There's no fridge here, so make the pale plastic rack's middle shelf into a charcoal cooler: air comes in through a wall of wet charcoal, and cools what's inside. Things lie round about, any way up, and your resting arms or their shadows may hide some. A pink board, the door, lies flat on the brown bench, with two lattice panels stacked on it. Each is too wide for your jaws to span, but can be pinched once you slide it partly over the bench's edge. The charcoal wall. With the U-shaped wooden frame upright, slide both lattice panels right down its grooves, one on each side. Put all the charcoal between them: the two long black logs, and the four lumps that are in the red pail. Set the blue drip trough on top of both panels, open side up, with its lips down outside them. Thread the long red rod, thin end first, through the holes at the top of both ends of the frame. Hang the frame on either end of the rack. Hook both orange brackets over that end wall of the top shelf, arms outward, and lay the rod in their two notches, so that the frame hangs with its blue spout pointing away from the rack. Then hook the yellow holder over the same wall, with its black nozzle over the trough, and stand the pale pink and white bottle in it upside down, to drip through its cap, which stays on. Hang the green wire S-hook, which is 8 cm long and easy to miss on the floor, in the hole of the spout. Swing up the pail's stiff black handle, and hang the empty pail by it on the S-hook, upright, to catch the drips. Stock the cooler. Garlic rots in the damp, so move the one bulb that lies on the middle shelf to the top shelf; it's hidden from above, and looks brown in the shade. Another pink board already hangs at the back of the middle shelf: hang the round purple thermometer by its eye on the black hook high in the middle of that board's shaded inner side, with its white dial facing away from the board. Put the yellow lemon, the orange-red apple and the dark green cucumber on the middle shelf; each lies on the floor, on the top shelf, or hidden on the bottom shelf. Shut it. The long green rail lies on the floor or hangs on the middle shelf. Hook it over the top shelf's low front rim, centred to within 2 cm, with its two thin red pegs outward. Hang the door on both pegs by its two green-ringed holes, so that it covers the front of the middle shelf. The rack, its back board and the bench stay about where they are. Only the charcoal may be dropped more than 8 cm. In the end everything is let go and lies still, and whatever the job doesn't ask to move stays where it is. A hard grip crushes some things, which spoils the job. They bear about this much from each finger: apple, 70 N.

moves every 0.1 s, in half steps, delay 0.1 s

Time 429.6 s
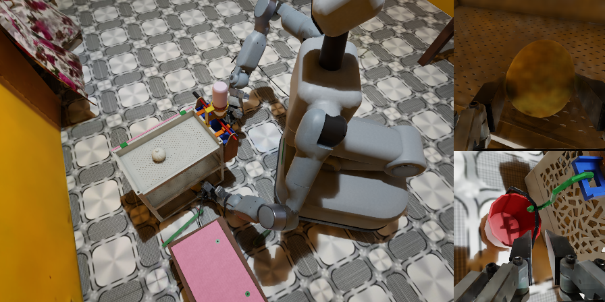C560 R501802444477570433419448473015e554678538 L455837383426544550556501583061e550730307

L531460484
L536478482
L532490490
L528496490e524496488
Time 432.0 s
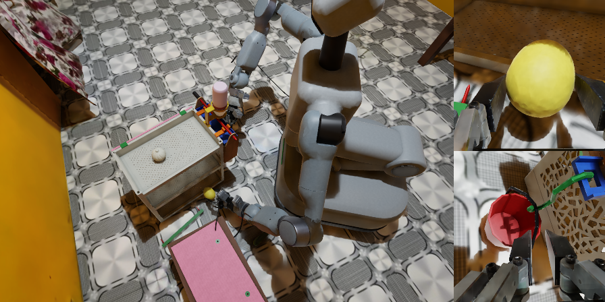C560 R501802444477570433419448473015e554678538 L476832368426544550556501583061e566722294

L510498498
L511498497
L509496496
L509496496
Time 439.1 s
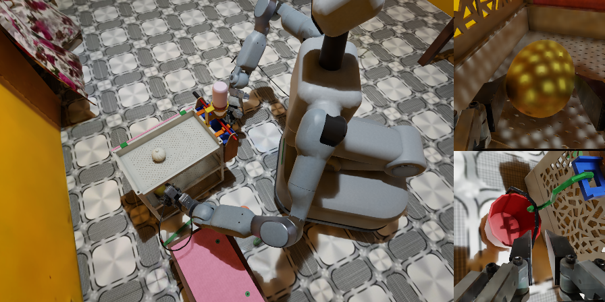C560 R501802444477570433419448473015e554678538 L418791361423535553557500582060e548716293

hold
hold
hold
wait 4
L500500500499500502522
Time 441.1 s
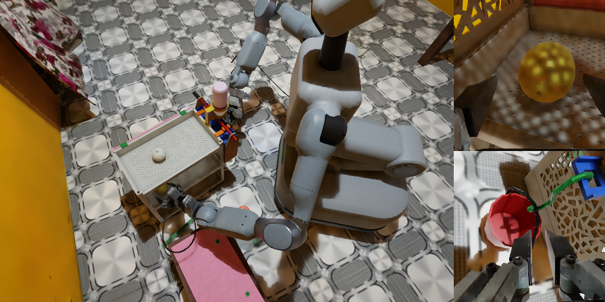C560 R501802444477570433419448473015e554678538 L423789358422534553556501583081e551713289

L525490481
L524490483
L517494489
L517494489
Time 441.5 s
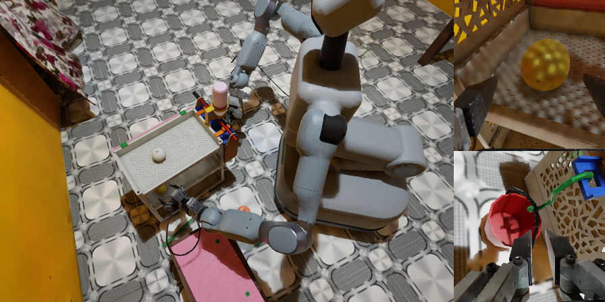C560 R501802444477570433419448473015e554678538 L427788355422534553557501582081e554709286

L518492487
L519494485
L517494489
L516494490
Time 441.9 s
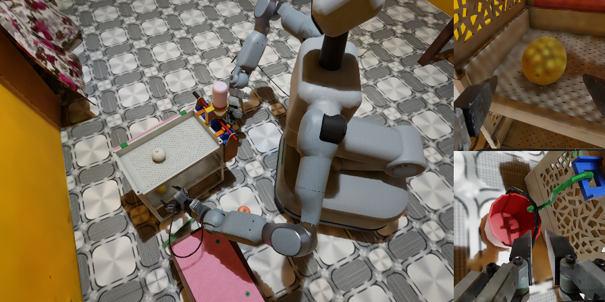C560 R501802444477570433419448473015e554678538 L430786353422534553557501582081e555706284

L514494489
L511496492
L511496492501500498518
L511496492501500498518
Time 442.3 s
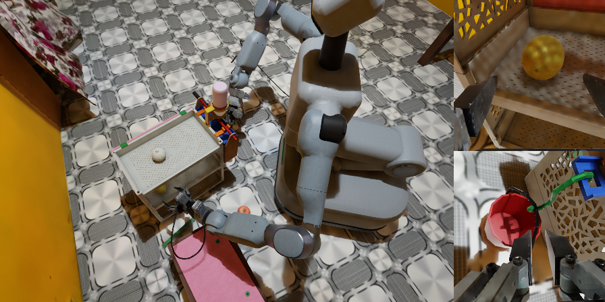C560 R501802444477570433419448473015e554678538 L432785351422534553556500583085e556704282

L511496492500500500513
L510496494
L508498493
L508496493
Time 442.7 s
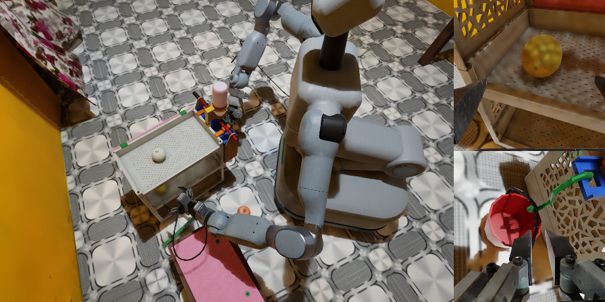C560 R501802444477570433419448473015e554678538 L434785350422534553557500582098e557702281

L508496493
L508496493
L508496493
L508498493
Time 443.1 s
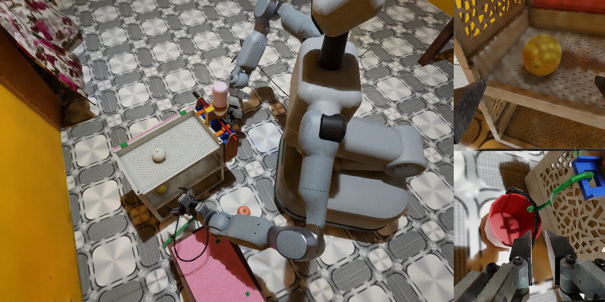C560 R501802444477570433419448473015e554678538 L436784349422534553557500582098e558700280

L508498493
L508496493
L507496495
L505498496
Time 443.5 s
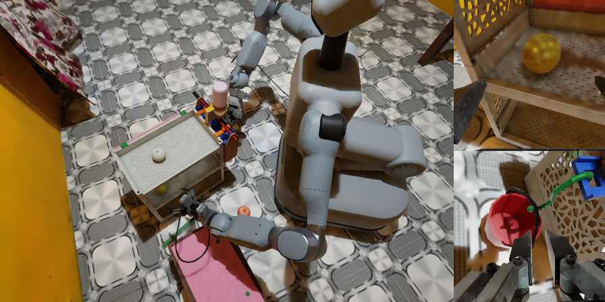C560 R501802444477570433419448473015e554678538 L437783348422534553557500582098e558698279

hold
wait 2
L541496525497516501500e502480492
L650492590494554499500e504434475
L794492641495592493500e500386464
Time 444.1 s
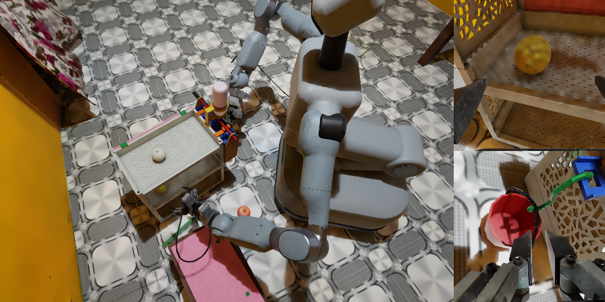C560 R501802444477570433419448473015e554678538 L449781355432534565570503571098e558692277

L719500594497562492500e500422478
L761488573501566485500e495416484
L833456565507586481500e485390486
L730474534505552482500e488428494
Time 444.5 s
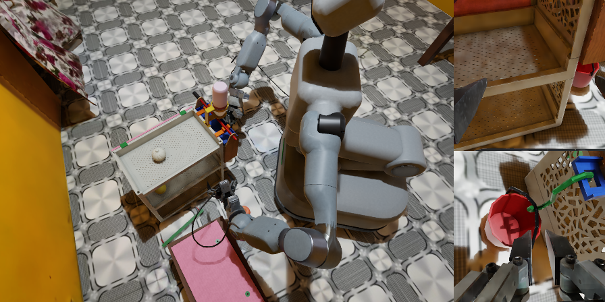C560 R501802444477570433419448473015e554678538 L509777374483537591598496520098e558675273

L626478513504526488500e494462499
L563484505503514495500e496482500
L526496502500504496500
hold
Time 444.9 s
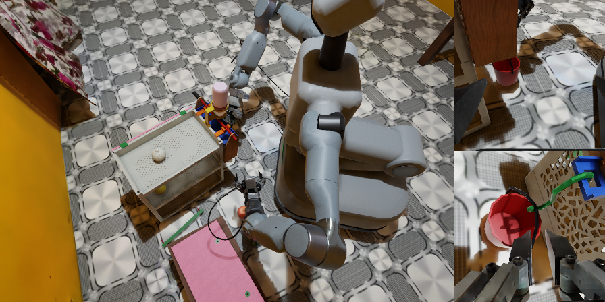C560 R501802444477570433419448473015e554678538 L525774375495536593599490509098e556667272

hold
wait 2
L496516491497500501500e503510499
L487556469491498504500e509530500
L479608435483494507500e520556501
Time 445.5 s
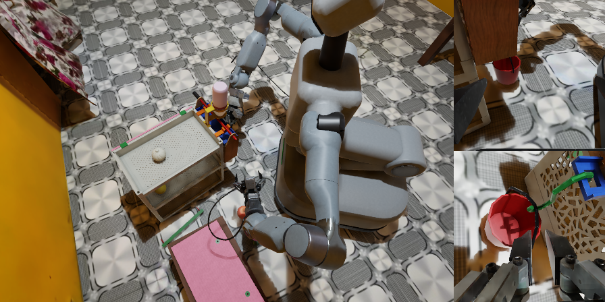C560 R501802444477570433419448473015e554678538 L524778373494538592599492509098e558670273

L475648400474488507500e535574502
L483670370469484504500e549578505
L501672348466480501500e561574509
L521656340465478498500e564562510
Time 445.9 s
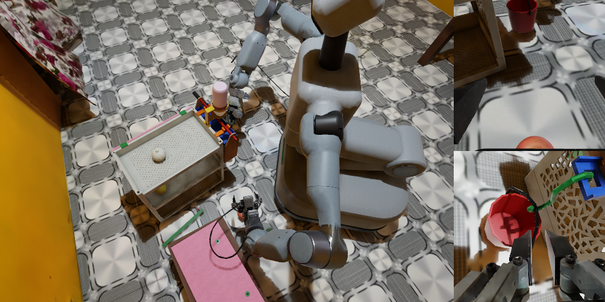C560 R501802444477570433419448473015e554678538 L521809351485555582598499519098e565683273

L534624358469482495500e558544509
L530576405479488496500e539526507
L512530459492494498500e516510504
L502508487
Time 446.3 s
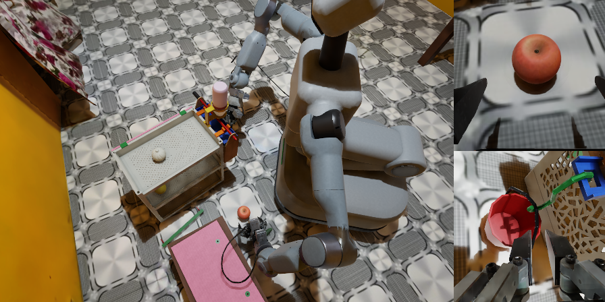C560 R501802444477570433419448473015e554678538 L527826331479567571596500528098e574690275

hold
hold
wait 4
L497506510
L494514520
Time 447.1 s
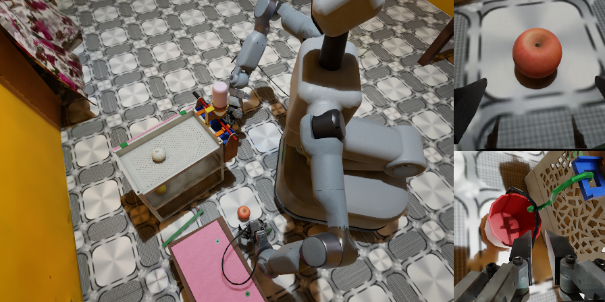C560 R501802444477570433419448473015e554678538 L526827331479567571596500528098e574692275

L494518524
L495518522
L497514514
L497514514e517522511
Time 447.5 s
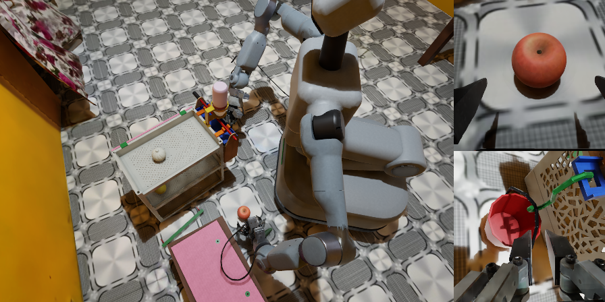C560 R501802444477570433419448473015e554678538 L525830336479567572596500528098e576696277

L498520517e519528512
L494520520
L491520518
L494512512
